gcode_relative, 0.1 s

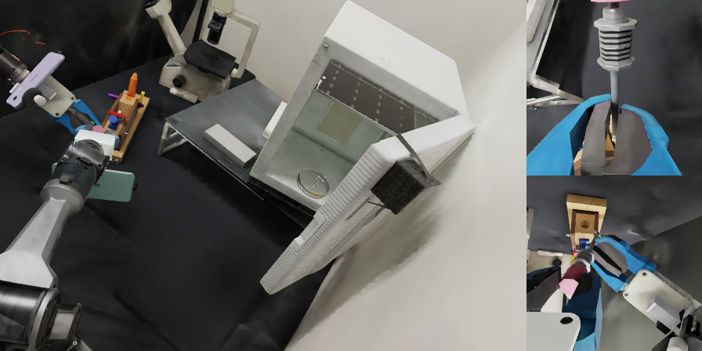R 323 -19 225, 58 56 -59, -69 73 2, 26. L 377 48 144, 40 -73 -56, -83 -4 -55, 5. Camera -174 -509 867, 74 13 -66, 47 -80 37

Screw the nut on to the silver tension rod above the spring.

T1 G91 G1 X0.0 Y0.0 Z0.0 A1.6 B1.7 C-2.3 S10.1
T2 G91 G1 X0.0 Y0.0 Z0.0 A0.0 B0.0 C0.0 S0.0
